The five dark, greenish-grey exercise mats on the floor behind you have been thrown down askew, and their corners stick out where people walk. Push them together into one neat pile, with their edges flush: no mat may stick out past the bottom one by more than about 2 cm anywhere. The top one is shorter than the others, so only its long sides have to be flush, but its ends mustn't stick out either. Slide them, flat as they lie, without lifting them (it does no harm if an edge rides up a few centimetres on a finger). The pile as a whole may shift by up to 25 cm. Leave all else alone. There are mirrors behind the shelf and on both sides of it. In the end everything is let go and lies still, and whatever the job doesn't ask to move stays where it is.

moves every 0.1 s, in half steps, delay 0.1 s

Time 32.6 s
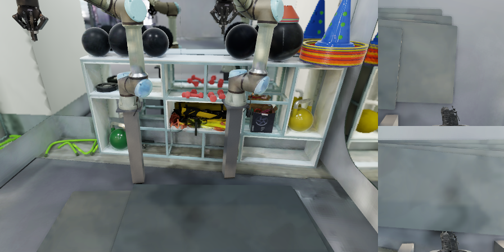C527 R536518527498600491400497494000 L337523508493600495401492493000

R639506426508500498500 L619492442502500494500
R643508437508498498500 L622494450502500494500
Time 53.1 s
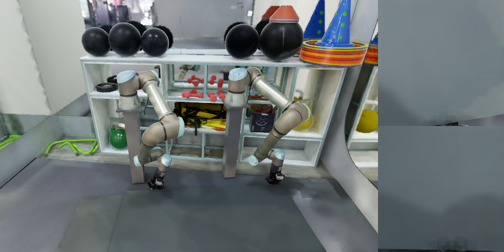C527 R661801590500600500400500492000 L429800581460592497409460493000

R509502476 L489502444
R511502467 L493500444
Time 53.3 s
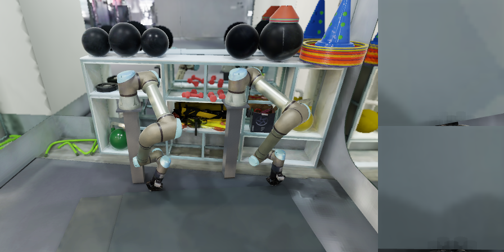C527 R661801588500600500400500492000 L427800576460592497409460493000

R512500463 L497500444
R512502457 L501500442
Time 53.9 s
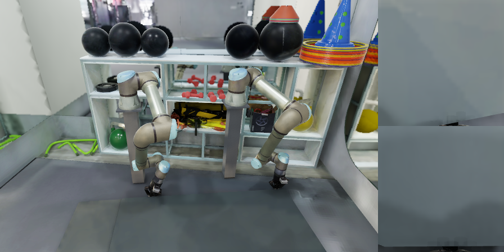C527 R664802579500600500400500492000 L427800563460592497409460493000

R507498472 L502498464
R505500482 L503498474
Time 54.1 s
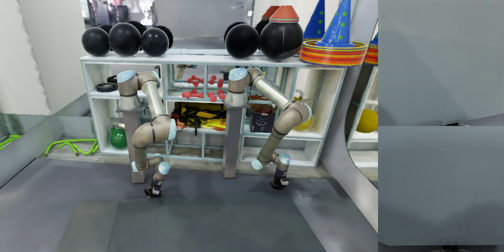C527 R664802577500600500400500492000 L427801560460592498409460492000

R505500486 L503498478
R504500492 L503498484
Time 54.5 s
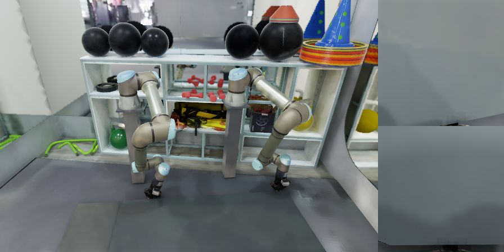C527 R665802575500600500400500492000 L427801559460592498409460492000

R502498494 L504498490
R502500494 L504498490
R502500496 L504498490
R502500496 L502498490
L502498490
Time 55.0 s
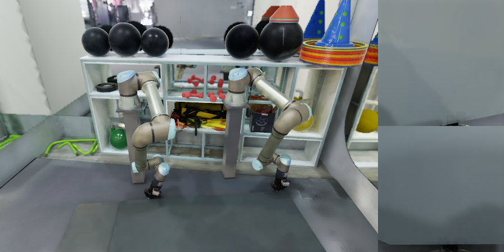C527 R665802575500600500400500492000 L427800558460592498409460492000

L502498490
R500494504500500500540 L502492496498502500540
R500488510500500500540 L502486502498502500540
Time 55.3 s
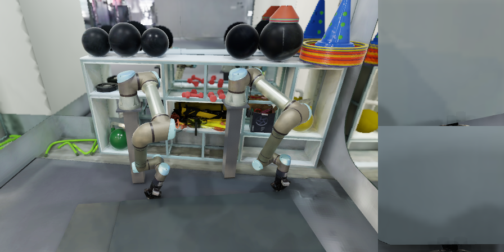C527 R665802575500600500400500492001 L427800558460592498409460492000

R499460518500500500540 L501458512498500500540
R497438526500500500540 L499436520500498500540
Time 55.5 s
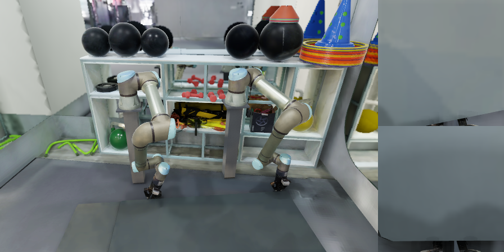C527 R665800576500600500400500492021 L427799559460592497409460493020

R501404512500504500540 L488404507500494500540
R504390498500508500540 L479390489502492498540
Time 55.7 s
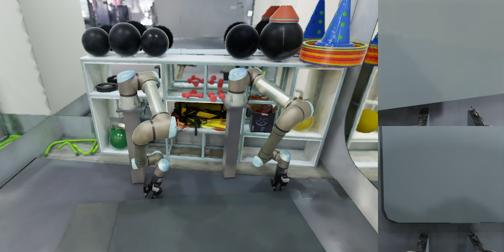C527 R665796577500600500400500492039 L426794561460592497409460493040

R511382469502520500536 L454382460504482496535
R514388453500528500523 L437388443506474494522
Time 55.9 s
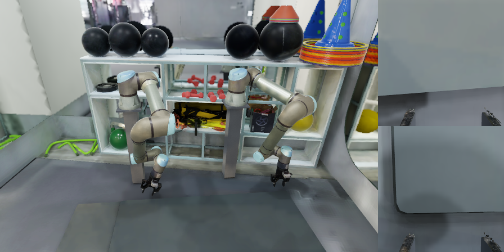C527 R665786577500600500400500494064 L425785560460592497409460490066

R519392439500536500511 L419392426508466494509
R519394439500536500500 L416394424508464494500
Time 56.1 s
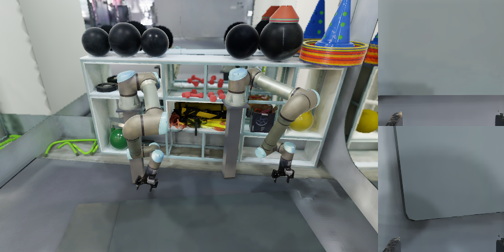C527 R667773572500600500400500505087 L418772554463593495409462480087

R519394437502538500500 L414394422508464494500
R519394435502538500500 L414396424508464492500
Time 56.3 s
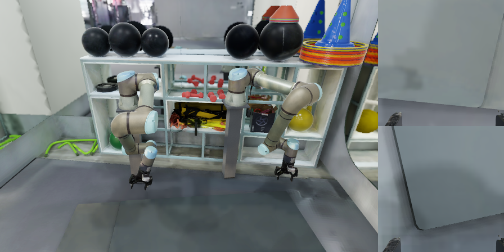C527 R669764566500600500401500517087 L410763548465594494412465469088

R521394435500538500500 L412394422508464492500
R521394435500536500500 L412394422508462492500
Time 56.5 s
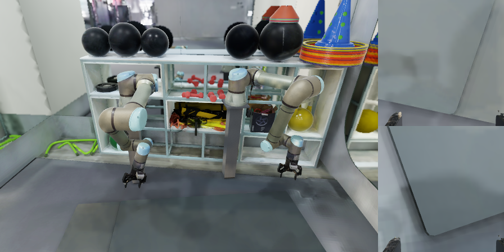C527 R671754560500600500404500528087 L403753541468595492415468458088

R521394437500536500500 L412394422506462494500
R519394437500538500500 L412394424508464494500
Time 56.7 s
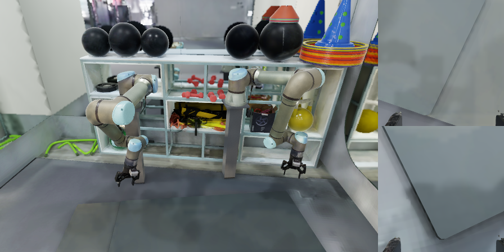C527 R673745554500600500408500539087 L395744534472596491420471448088

R519394437500538500500 L412394424508464494500
R519394435500538500500 L412394424508464494500
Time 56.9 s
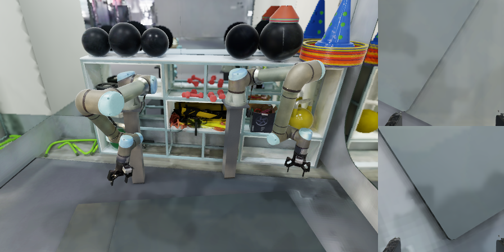C527 R674735549500600500413500550087 L387735527475596490426474438088

R519394435502536500500 L412394424508464494500
R519394435500538500500 L412394424508464494500
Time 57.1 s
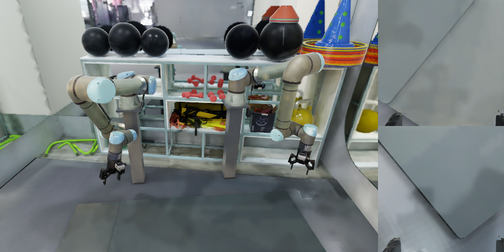C527 R676725543500600500419500559087 L379725521478597490433478430088

R521394435500538500500 L412392424508464492500
R521394435500538500500 L410392424508462492500
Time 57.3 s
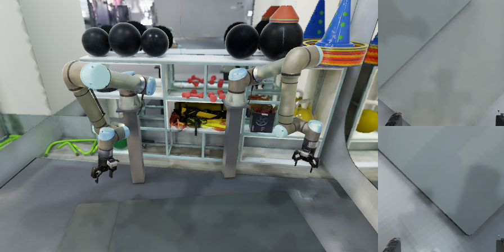C527 R677718538500600500425500566087 L373718516480598490438480424088

R521394435500536500500 L410392422508464494500
R519394435500536500500 L410392422508464494500
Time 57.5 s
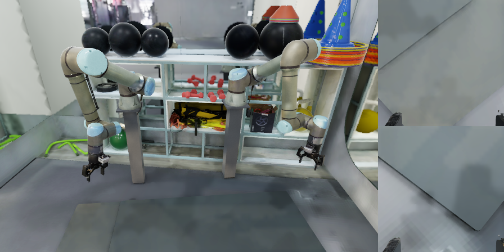C527 R680706531500600500436500576087 L364706507485599491450485415088

R521394435500538500500 L412394424508464494500
R519394433500538500500 L410392424508462494500
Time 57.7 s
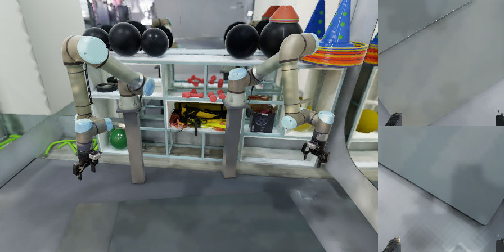C527 R682697525500600500445500583087 L356697501488599492459488409088

R521394435500538500500 L412392424508462494500
R519394435500536500500 L410392424508464494500
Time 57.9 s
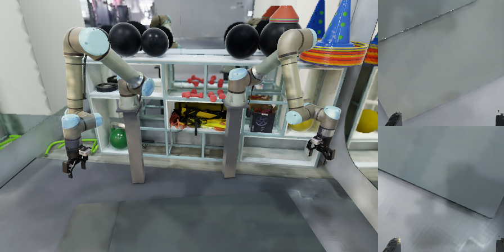C527 R684687519500600500455500589087 L348688494491599494470491405088

R521394435500538500500 L410392424506464492500
R519394433500538500500 L411392426506464494500
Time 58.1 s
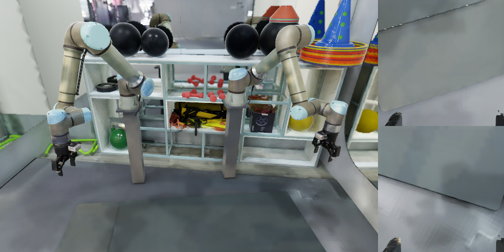C527 R685678513500600500465500594087 L340678487494600495481494402088

R519398437500536500500 L415396428506466494500
R517400439500534500500 L419400432508466494500
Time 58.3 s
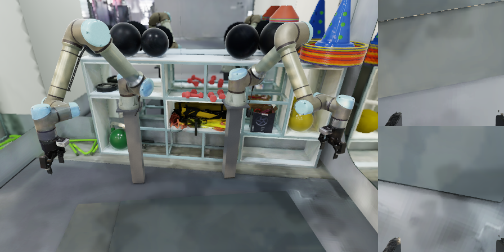C527 R687668507500600500477500597087 L332669481497600497492497400088

R514426455500524500500 L440424449506474496500
R511450469500518500500 L458446464504482496500
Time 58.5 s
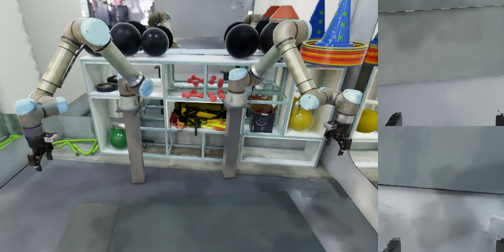C527 R689660502500600500487500599087 L325660475499600499502499400088

R503480488502508500500 L481476485502494500500
R502490494 L490488492
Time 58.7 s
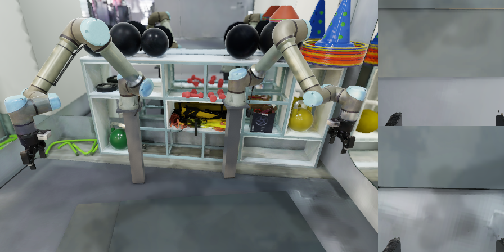C527 R690656500500600500491500600087 L322656472500600500507500400088

R498500500
hold
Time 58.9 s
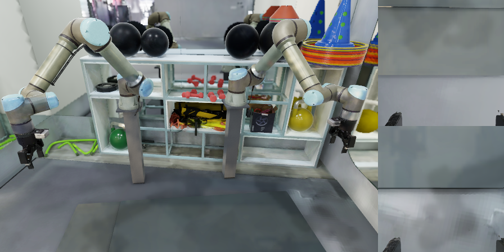C527 R690655499500600500492500600087 L321655472500600500507500400088

hold
hold
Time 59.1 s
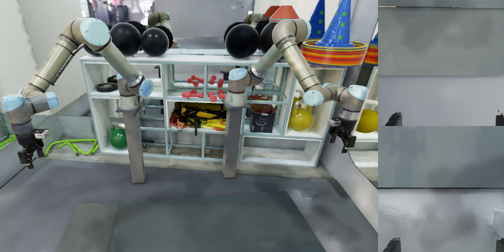C527 R690655499500600500492500600087 L321655472500600500507500400088

hold
hold
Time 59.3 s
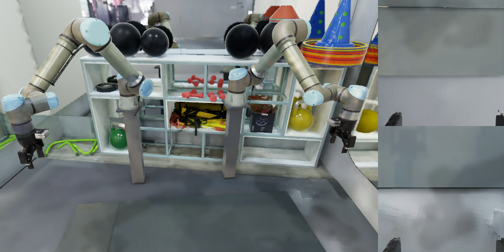C527 R690655499500600500492500600087 L321655472500600500507500400088

hold
hold
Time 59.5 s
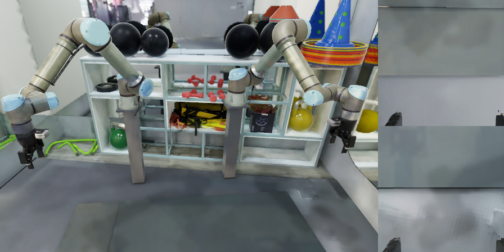C527 R690655499500600500492500600087 L321656472500600500507500400088

hold
hold
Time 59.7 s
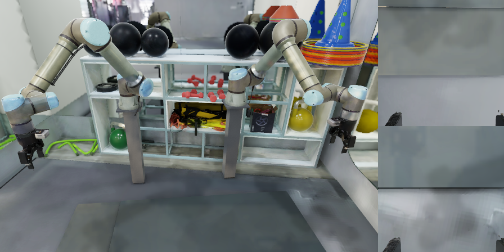C527 R690655499500600500492500600087 L321656472500600500507500400088

hold
hold
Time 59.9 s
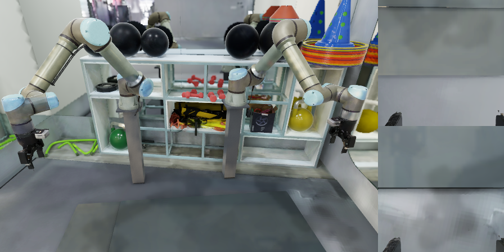C527 R690655499500600500492500600087 L321656472500600500507500400088

hold
hold
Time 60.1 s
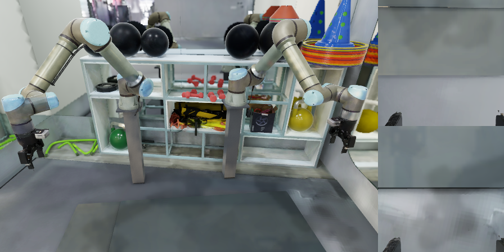C527 R690655499500600500492500600087 L321656472500600500507500400088

done
